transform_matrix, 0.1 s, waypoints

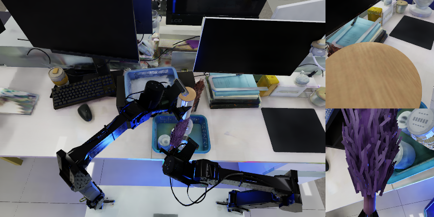R 172 -8 182, 67 33 -67, -28 -72 -64, 3. L 343 -62 305, 42 -81 -41, -88 -47 1, 66. Camera -88 29 953, 52 0 -85, 2 -100 2
right matrix: 0.690 -0.281 0.667 0.172 -0.613 -0.717 0.331 -0.008 0.386 -0.637 -0.667 0.182; gripper: 0.003
left matrix: 0.202 -0.883 0.424 0.343 -0.359 -0.469 -0.807 -0.062 0.911 0.011 -0.412 0.305; gripper: 0.066

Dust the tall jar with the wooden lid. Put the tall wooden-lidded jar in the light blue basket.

right matrix: 0.700 -0.265 0.663 0.209 -0.596 -0.728 0.339 -0.023 0.393 -0.632 -0.668 0.180; gripper: 0.000
left matrix: 0.200 -0.882 0.427 0.343 -0.359 -0.472 -0.805 -0.062 0.911 0.008 -0.411 0.305; gripper: 0.024
